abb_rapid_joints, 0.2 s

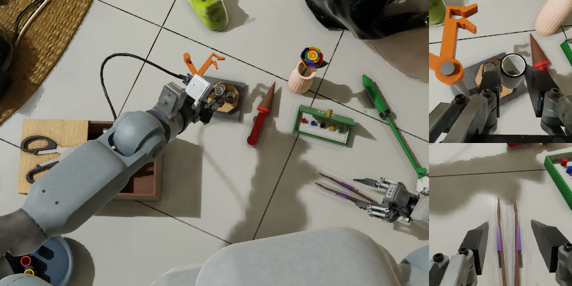R joints -87 31 -11 71 27 40 -21, 177 -294 63, 45 68 -57, 83 -55 -1, 46. L joints 32 -50 43 -93 -56 26 -4, 441 -11 158, 38 -58 -72, -72 -67 16, 23. Camera 115 53 1435, 16 -3 -99, -17 -99 0
T_ROB_R: MoveAbsJ [-87.0,31.0,-11.4,71.5,27.3,39.9,-21.5], vmax, fine, tool0;
T_ROB_R: g_MoveTo 46.0;
T_ROB_L: MoveAbsJ [31.9,-49.6,42.6,-93.2,-55.9,25.8,-3.7], vmax, fine, tool0;
T_ROB_L: g_MoveTo 23.4;

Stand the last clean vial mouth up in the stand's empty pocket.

T_ROB_R: MoveAbsJ [-87.7,30.8,-11.2,71.9,26.3,39.8,-19.9], vmax, fine, tool0;
T_ROB_R: g_MoveTo 46.5;
T_ROB_L: MoveAbsJ [29.7,-53.9,46.4,-88.7,-51.0,29.5,-5.9], vmax, fine, tool0;
T_ROB_L: g_MoveTo 0.0;
